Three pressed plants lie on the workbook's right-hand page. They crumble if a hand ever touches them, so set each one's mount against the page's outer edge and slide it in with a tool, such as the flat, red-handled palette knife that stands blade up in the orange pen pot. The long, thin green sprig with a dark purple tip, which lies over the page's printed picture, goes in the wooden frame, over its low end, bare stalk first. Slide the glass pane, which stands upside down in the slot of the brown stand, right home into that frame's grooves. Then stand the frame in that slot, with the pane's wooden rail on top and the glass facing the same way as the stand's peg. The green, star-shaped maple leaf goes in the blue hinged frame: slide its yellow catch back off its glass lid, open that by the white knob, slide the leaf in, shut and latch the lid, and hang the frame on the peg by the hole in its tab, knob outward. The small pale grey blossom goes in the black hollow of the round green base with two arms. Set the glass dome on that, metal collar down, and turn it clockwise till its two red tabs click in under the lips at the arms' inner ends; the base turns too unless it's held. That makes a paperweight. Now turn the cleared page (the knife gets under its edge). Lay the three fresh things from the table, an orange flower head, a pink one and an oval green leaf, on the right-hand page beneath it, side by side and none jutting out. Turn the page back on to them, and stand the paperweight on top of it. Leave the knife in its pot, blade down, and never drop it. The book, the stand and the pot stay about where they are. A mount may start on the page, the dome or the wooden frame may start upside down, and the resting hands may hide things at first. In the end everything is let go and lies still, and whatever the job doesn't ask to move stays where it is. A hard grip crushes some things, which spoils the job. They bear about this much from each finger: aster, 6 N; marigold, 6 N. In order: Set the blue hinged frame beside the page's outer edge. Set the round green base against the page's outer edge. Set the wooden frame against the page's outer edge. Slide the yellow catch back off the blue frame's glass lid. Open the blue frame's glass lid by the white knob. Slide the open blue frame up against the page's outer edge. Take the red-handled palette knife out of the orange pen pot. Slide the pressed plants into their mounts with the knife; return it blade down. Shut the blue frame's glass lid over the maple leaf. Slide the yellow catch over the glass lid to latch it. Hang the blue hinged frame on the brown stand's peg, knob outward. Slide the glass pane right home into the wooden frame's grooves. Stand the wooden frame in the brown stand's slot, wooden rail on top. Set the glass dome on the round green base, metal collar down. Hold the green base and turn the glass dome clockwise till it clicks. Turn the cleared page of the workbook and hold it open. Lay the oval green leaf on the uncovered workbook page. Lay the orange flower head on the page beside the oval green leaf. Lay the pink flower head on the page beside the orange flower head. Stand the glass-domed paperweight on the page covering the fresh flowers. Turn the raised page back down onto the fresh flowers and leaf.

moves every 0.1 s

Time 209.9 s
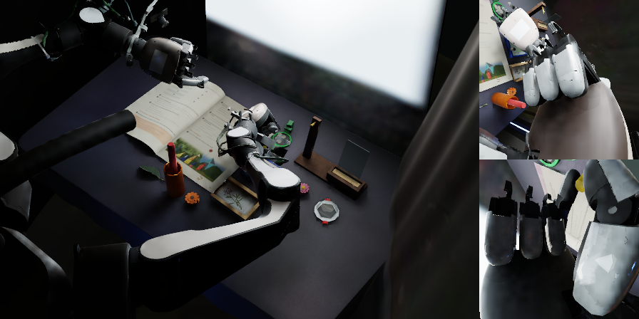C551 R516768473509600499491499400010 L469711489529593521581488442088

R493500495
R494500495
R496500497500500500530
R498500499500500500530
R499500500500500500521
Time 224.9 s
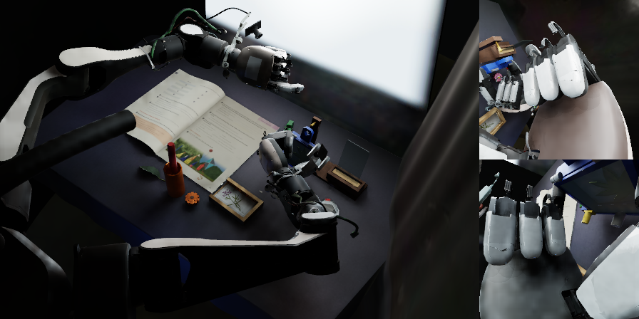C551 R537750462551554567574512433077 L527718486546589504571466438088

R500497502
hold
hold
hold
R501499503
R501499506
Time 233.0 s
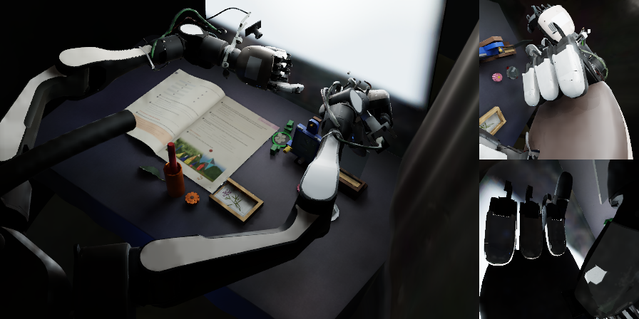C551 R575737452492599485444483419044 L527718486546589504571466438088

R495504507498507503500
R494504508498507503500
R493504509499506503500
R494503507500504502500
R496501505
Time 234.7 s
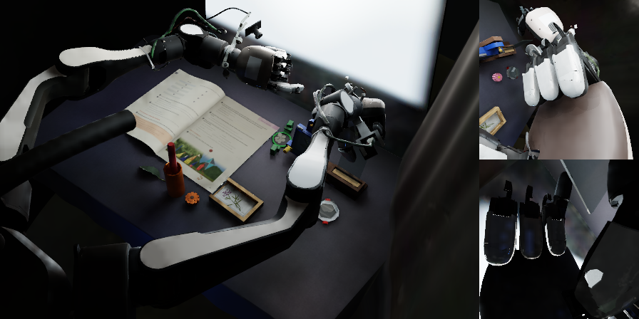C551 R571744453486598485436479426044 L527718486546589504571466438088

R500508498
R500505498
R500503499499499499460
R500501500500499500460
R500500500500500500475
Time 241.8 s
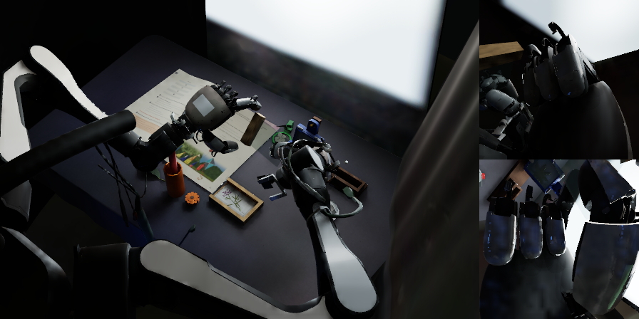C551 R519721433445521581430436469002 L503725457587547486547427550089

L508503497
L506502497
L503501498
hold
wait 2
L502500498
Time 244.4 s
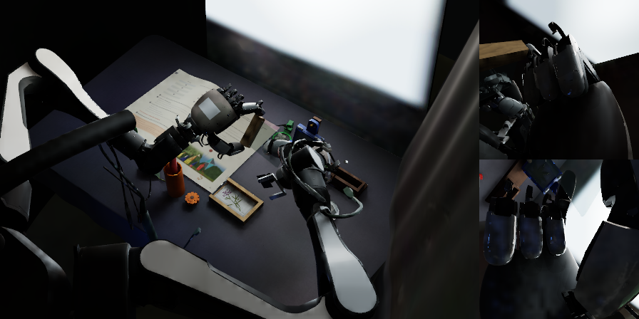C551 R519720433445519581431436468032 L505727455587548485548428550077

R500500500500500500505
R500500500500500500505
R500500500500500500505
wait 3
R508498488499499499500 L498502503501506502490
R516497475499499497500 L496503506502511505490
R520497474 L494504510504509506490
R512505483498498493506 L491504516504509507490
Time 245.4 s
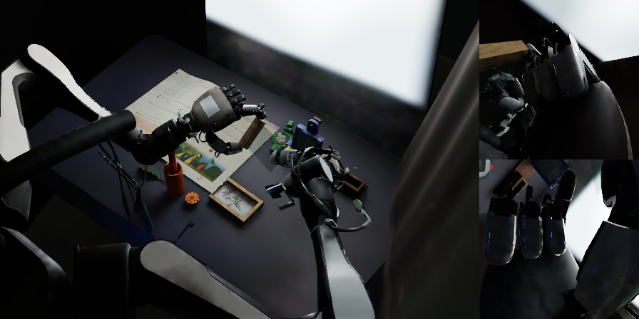C551 R524720426444524579428438468033 L505728455582551473558430543077

R502514492495493487506 L491505515503513509490
R491519499494489485511 L491506518504513512490
R485522503493488486511 L490504522504512513490
R482523504493488486515 L490504522502510514490
R482524505493488485512 L489505522501508516490
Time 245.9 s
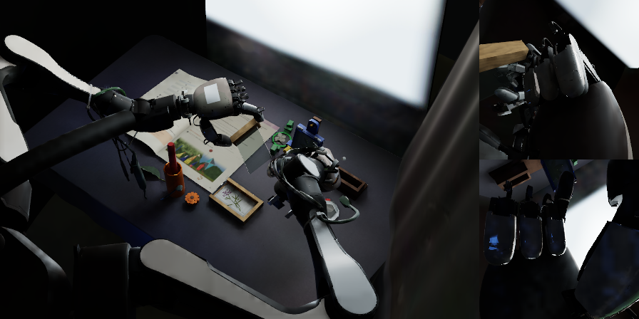C551 R522729425442546567420455461042 L502731459561565455579444526077

R482524505493488485515 L490505522500505517490
R481524505493488485513 L490506522499503518490
R481524504493488486516 L490506521497499518490
R481524504493488486513 L490506522498496518490
R481524504493489485516 L491505520497493517490
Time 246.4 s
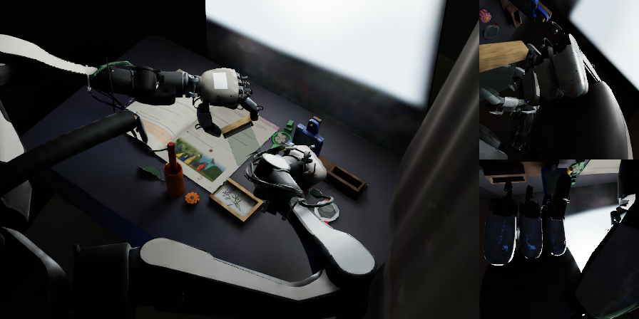C551 R518740427447568551417472451056 L497734467539577449592471526077

R481524504493489485513 L492505518497491517490
R480525504493488486516 L492506516496489515490
R480525505493488486513 L492506516498487514490
R481525505493488486516 L493506512497485512490
R482525505493489486513 L495505509498484510490
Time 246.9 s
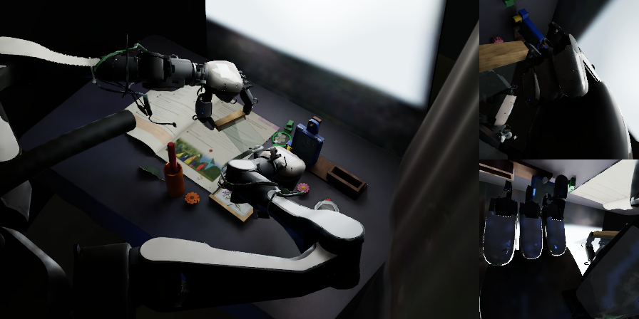C551 R512750428460586533423488438071 L493736474532579448587496549077

R483523504494490487515 L494506514505485508490
R484520504495491489513 L494505513506487507490
R486517503495493491510 L495503508504490505490
R490511502497496495507 L499501502501494502490
R492509502498497496511 L499501501501496501490
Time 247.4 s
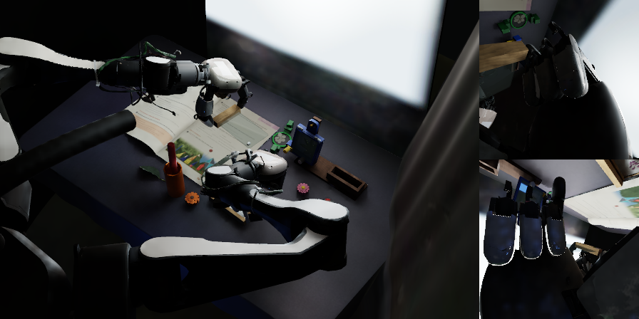C551 R507758429472593523429495430082 L491738479534584458577500564077

R494508502498496495510 L499502502501495501490
R495509501498496495508 L498502503501494501490
R494509501498497496506 L498503502501494502490
R494509501498497496505 L497503502501494502490
R494508502498497495500 L498503502501494501490
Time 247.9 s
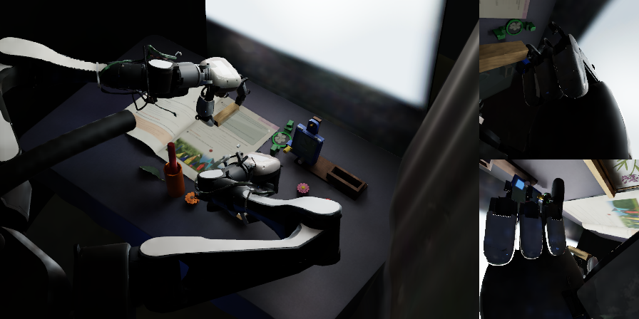C551 R506761430479596519432499426088 L490738481537585463570500571077

R495506501498497497500 L498502501501496501490
R496503501 L499502500
R498501500
hold
hold
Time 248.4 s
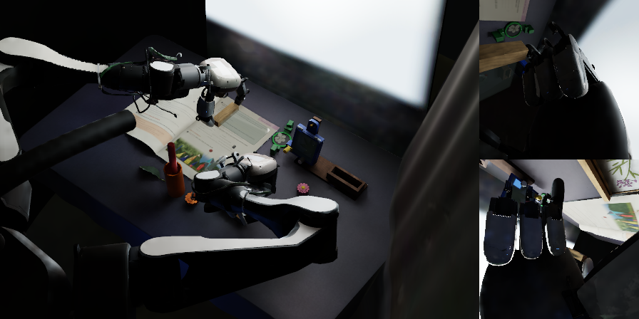C551 R505762430480596517434499425088 L490738481538586465569500573077

hold
R499508498
R499515496
R499517495
R499514495
R499511498
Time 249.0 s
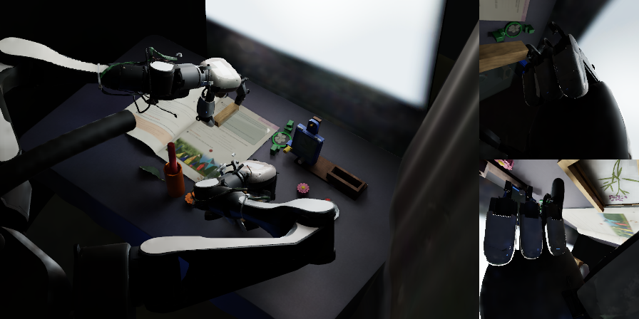C551 R505768428480597517434499425088 L490739481538586465569500573077

R499509500
R499509500
R499508500
R500509500
R500508500
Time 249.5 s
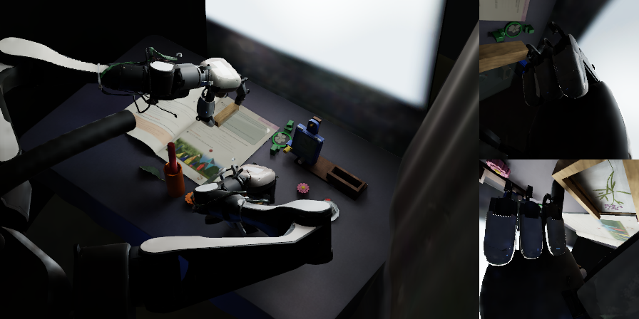C551 R505771428480597517434499425088 L490739481538586465569500573077

R500505500500500500460
R499502500500500500460
R499500500500500500460
R499500500500500500460
R499500500500500500460
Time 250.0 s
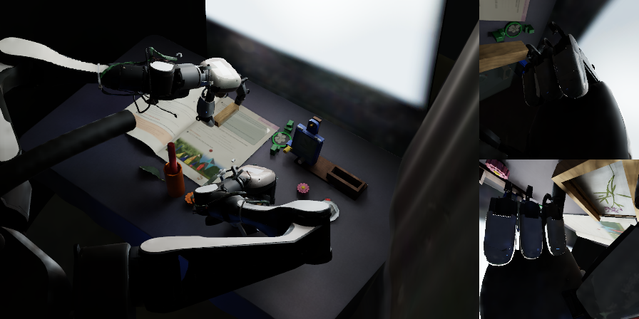C551 R505772429481597517434500425076 L490739481538586465569500573077

R499500500500500500460
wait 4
R505490496
R511479491
R523482484
R535488482502502499490
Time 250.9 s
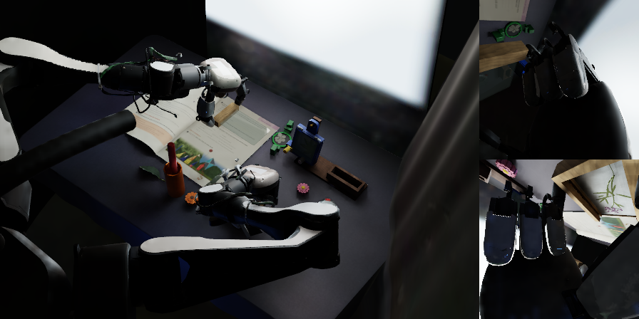C551 R507768425479596517435499424076 L490739481538586465569500573077

R539495478501503499490
R541497475499503498490 L503508488
R540497475 L507516476
R538497477500502499490 L508521470
R540497476500503499490 L510521466
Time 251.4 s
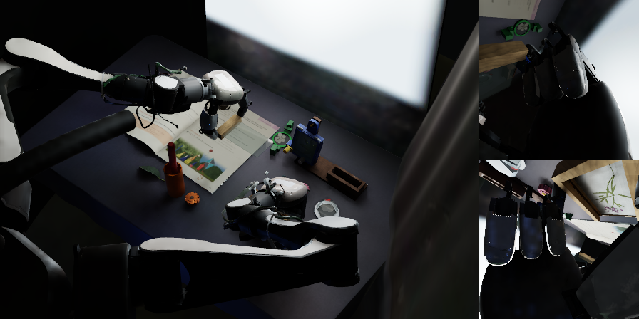C551 R523768415479596517433499426076 L492744473538585465568500573077

R540497475500503498490 L510521468
R539496475499502498490 L510520470
R539496475 L511521470
R539496476 L511522469
R539497476500502498490 L511522470
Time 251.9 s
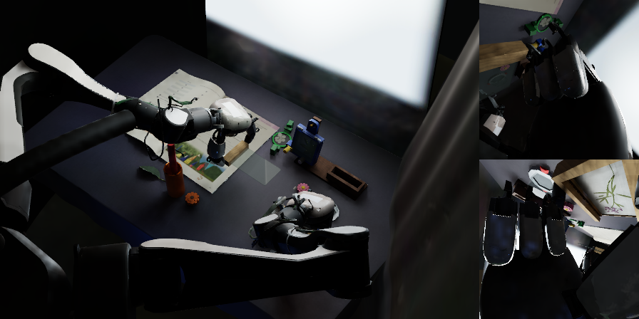C551 R537767405478596518432498427076 L496754459538586465568500573077

R536500478500503497490 L512523470
R533503480499502497490 L513524470
R527504483 L513523472
R518505488 L512521476
R512506493 L511518481
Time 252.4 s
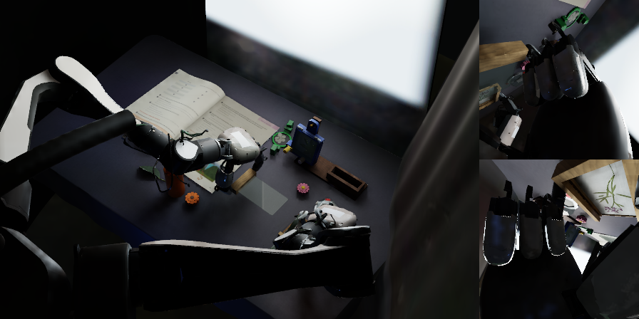C551 R547770398480596518431499428076 L501765446537586464569501572077

R507506497 L510514485
R504505499 L508511488
R502504499 L507509490
R502502499 L504505494
R503501500 L504504497
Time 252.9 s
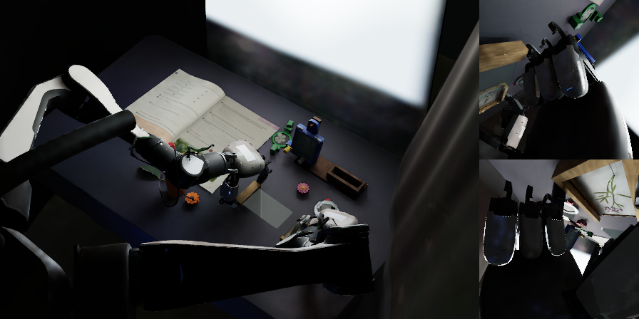C551 R548772397480597517431499428076 L504770441537586464570501572077

R503499501 L505504498
R503499501 L505504498
R502499500 L505504496
R502499500 L506505496
R502499501 L505504498
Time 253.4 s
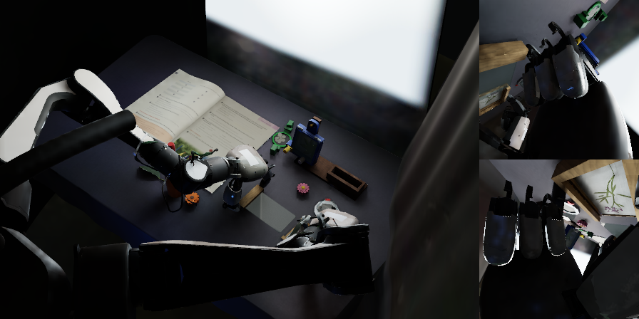C551 R549772397481597517431499428076 L506772439537586464569501572077

L503502499
hold
L501499502
L501499502
L501499502
L500499502
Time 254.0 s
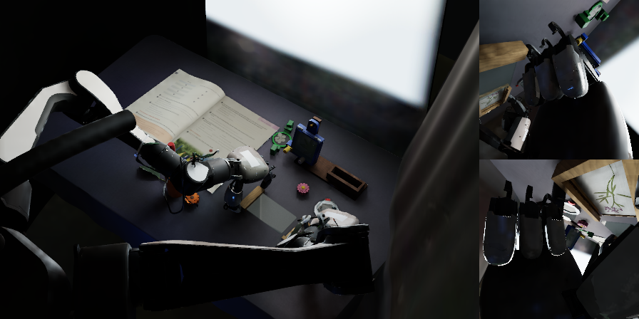C551 R549772397481597517430499428076 L506772439537586464569500572077

hold
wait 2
L503500498502502501490
L505501496503503502490
L505500496502502501490
L505499494
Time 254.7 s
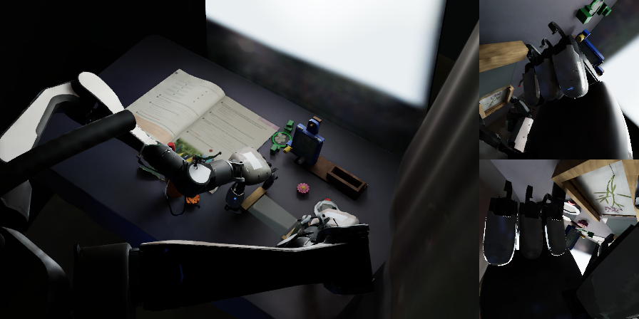C551 R549772397481597517430499428076 L507773438535587466571499570077

L505500494
L505500496
L506500495
L506500494
L506500493
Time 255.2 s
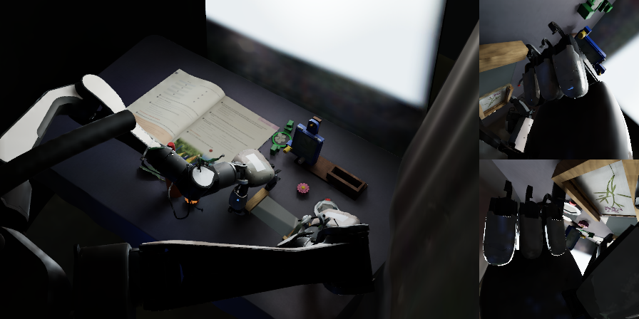C551 R550772397482597517430500428076 L509773437535588467570499571077

L506500492
L507500492
L507500491
L507500490
R497500501 L508500489
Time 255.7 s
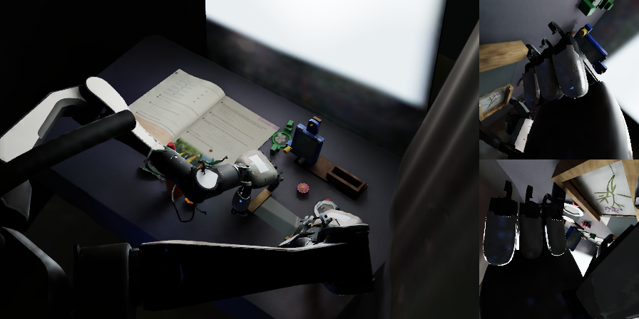C551 R551772396483597517430500429076 L511773436535588468570498572077

R497500501 L508500488
R496501501 L508500487
R495501501 L500500500500500500490
R495502501 L500500500
R495502501
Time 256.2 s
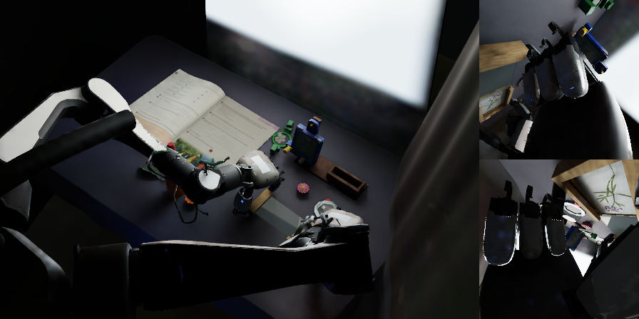C551 R552771396484597518429501429076 L511773436535589469569498572077

R496501500 L501500498
R496501500 L501500498
R496501500 L498500500
R497501500 L496500502
R497501500 L494500504499501500490
L494500504
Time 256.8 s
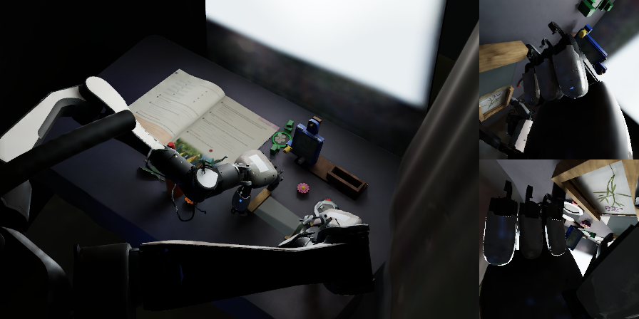C551 R550771397482597518430500429076 L510773437534588468570499572077

L493499505499501500490
R502500499 L493499506
R503500499 L495499504
R505499499 L498499502
R506499499
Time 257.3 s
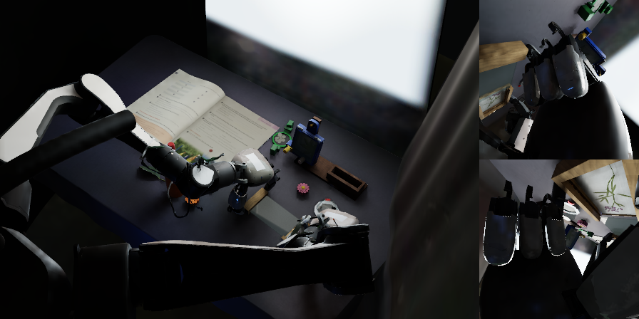C551 R549772397481597518431499428076 L508773438534588466571499571077

R505499499
R505499499
R505499499
R504499500
R503499500
R502499500
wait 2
L499501499
hold
L498501499500501501490
L498501498
L500501497
L503501496
L503501497
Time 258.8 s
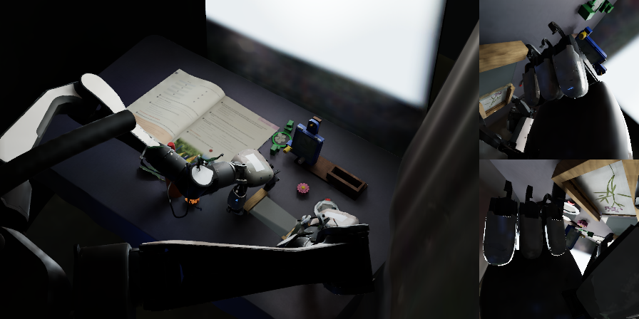C551 R549772397481597518431499428076 L508773437533588467571500570077

L504501496
L505501494
L505500494
L506500493
L507501491
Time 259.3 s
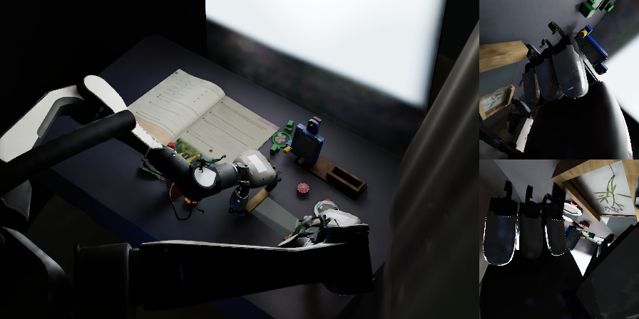C551 R550772396482597517430500429076 L509773437533589468571499571077

L506501491
R498500501 L500500500500500500490
R497500501 L500500500
R497500501
hold
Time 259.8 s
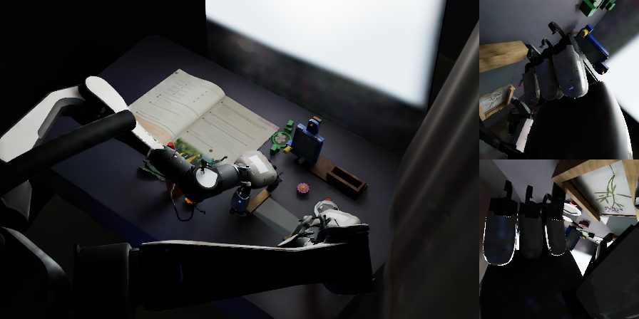C551 R550772396482597517430499428076 L510773436533589468570499571077

hold
hold
R501497500 L500499500
R501495500 L501497499
R499496500 L501496500
R499498500 L501496499
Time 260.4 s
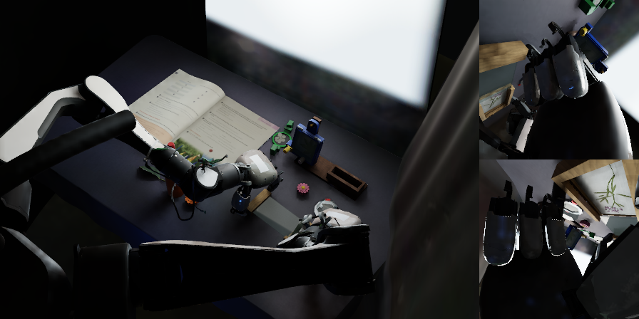C551 R550771396482597517430500429076 L510772436533589468570499571077

L502498497
L504499495
L504499496
L506499494
L506500494
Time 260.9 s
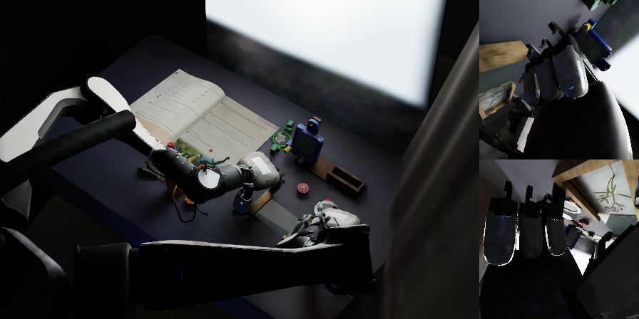C551 R549771397481597517430499428076 L512772434533588467571500571077

R502499500 L505500496
L503500498
L501500499
L500499500
hold
L502500498
L504500497
L505500495
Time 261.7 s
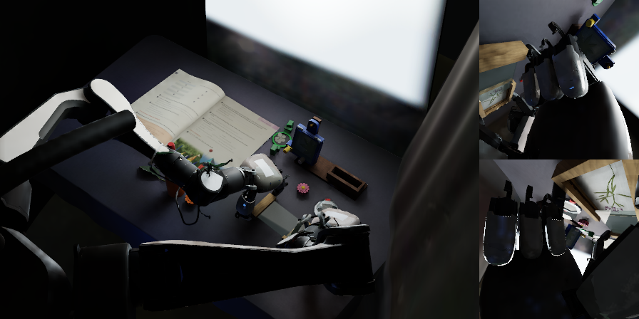C551 R549771397481597517430499428076 L513772432533588467571500570077

L506500494
L506500494
L505501494
L505501494
L506500494
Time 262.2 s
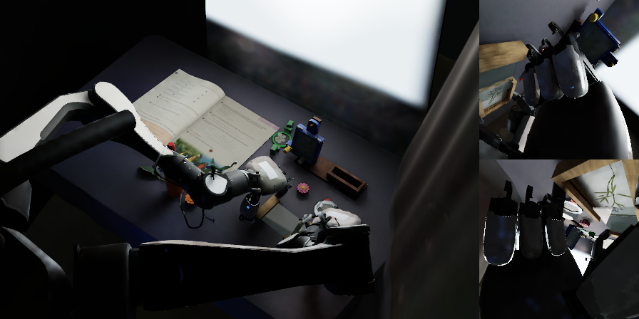C551 R550771396482597517430500428076 L516772431533588467571499571077

L505500493
L505500493
L506501493
L506501494
L506500493
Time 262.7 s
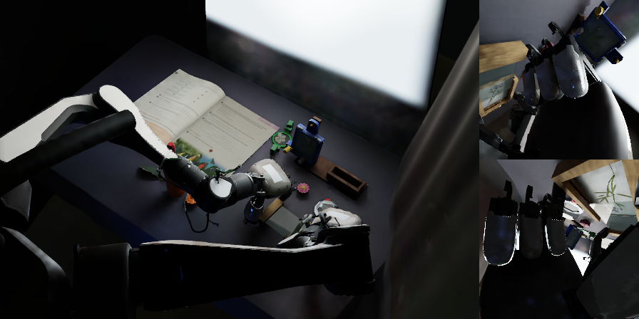C551 R550771396482597517430500429076 L518772429533589468571499571077

L506500493
L505500493
R498501500 L506500492
R497501501 L507500490
R497501501 L508500490
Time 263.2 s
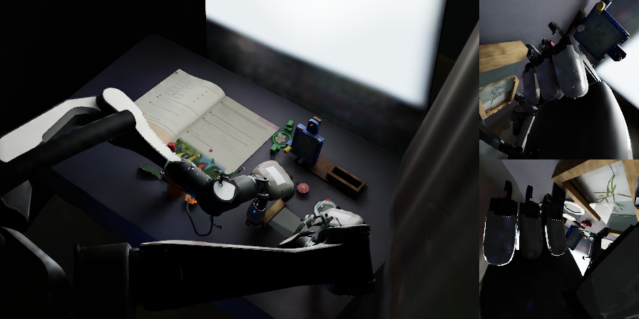C551 R552770396484597517430501429076 L519772428532590469571499571077

R496501501 L508499489
R495501502 L510498488497500498490
R495501502 L510498487497501498490
R495502501 L500500500500500500490
R494502502 L500500500
